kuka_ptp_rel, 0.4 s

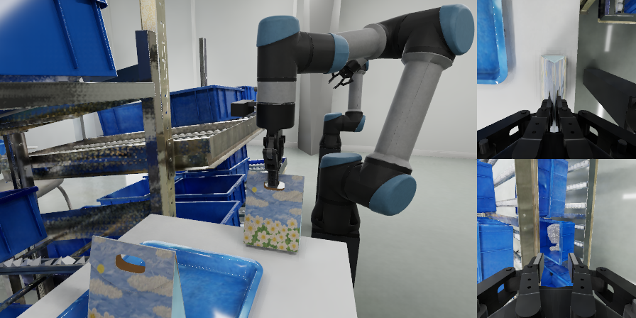R joints -88 -107 100 -81 -134 183, 21 -240 334, 69 0 -72, -72 0 -69, 32. L joints -136 -110 119 -99 -90 44, 150 933 152, 0 -1 -100, 1 -100 1, 4. Camera 59 1494 346, 28 -92 -26, -96 -29 0

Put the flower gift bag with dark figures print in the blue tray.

R: GRIP(31.5)
L: PTP_REL {A1 0.00, A2 -0.55, A3 -4.40, A4 4.96, A5 0.00, A6 0.00}
L: GRIP(0.3)
